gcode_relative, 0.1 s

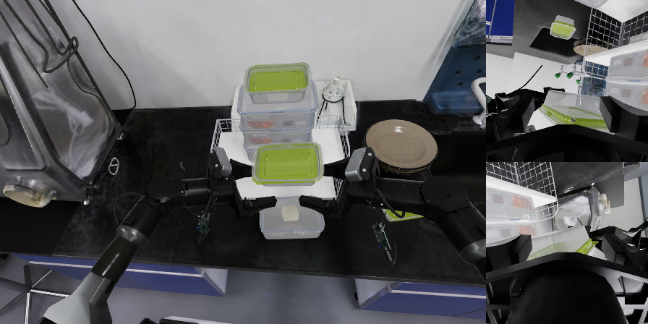R 310 -51 326, 31 89 -34, -90 39 18, 86. L 307 65 321, 36 -86 -36, 88 44 -17, 85. Camera 3 5 813, 59 18 -79, 12 -98 -13

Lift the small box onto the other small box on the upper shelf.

T1 G91 G1 X-0.2 Y0.4 Z-0.1
T2 G91 G1 X-0.2 Y0.4 Z0.1 A0.0 B0.0 C0.0 S85.7
